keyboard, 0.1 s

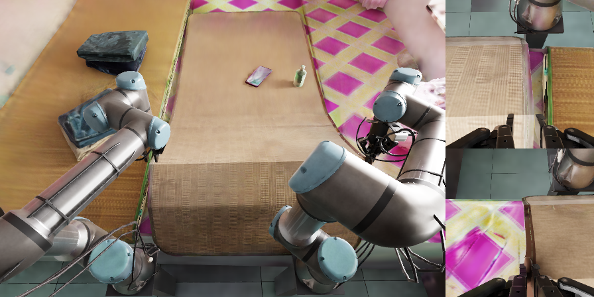R 518 818 478, 0 95 -32, -100 0 1, 9. L -267 811 482, 0 97 -24, -100 0 2, 30. Camera 1053, -1 84 54, 100 1 0

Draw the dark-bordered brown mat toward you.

R> x9 L> f1 s1
